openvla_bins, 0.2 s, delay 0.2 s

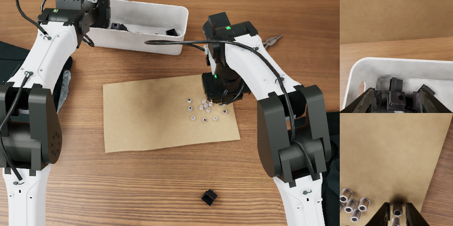R 129 -30 988, 3 45 89, 98 -19 6, 18. L -181 -260 1002, 9 -37 92, 100 7 -6, 44. Camera 910, -2 -42 -91

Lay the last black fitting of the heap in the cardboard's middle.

128 124 122 128 126 128 49 132 128 112 127 128 128 122
